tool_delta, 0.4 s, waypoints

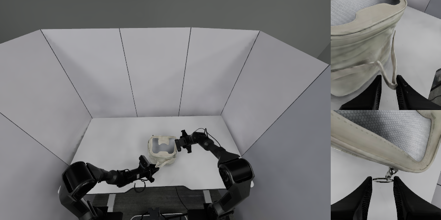R 118 787 462, -31 88 36, -26 -45 86, 28. L -46 818 308, 75 49 44, 58 -19 -79, 20. Camera 904, 1 71 70, 100 -1 0

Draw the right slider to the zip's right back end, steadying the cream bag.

R493526509492499490489 L500502500499500502489
